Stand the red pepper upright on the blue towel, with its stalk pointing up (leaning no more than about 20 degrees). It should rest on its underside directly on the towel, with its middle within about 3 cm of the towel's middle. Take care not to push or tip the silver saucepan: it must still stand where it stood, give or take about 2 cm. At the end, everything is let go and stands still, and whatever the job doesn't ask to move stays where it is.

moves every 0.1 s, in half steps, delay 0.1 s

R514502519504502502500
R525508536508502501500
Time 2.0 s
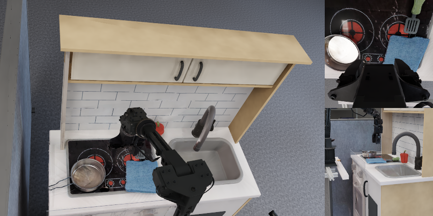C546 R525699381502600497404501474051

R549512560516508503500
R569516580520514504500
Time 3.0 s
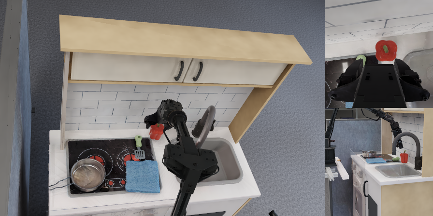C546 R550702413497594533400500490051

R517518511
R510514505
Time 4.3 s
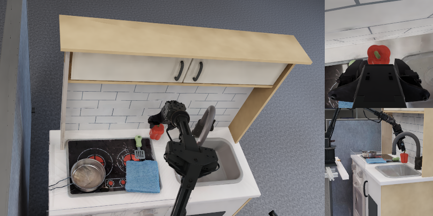C546 R554705416497594534400500492051

R495524507
R494522505
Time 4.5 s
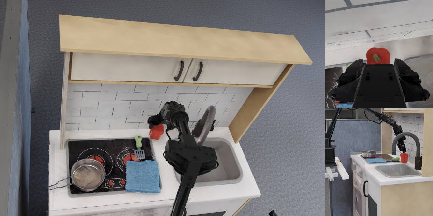C546 R554708417497594534400500492051

R495518507
R495518507
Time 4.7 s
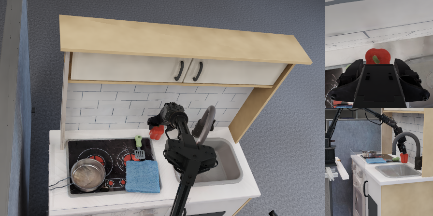C546 R554710418497594534400500492051

R492514503
R492512503
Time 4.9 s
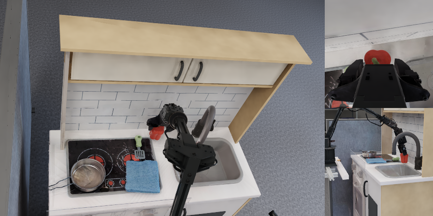C546 R554711419497594534400500493051

R492512505
R492514505
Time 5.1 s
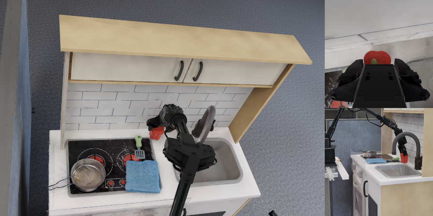C546 R554712419497594534400500493051

R492510503
R492508503
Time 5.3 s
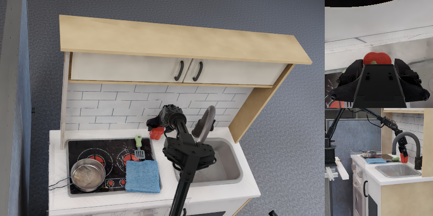C546 R554713419497594534400500493051

R490508503
R490506501502500500494
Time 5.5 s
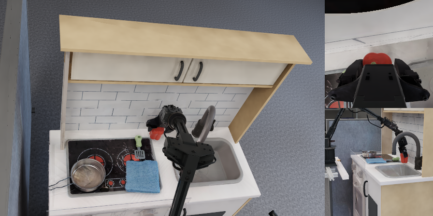C546 R554714420497594534400500493051

R492502501502500500494
R492502499500498500488
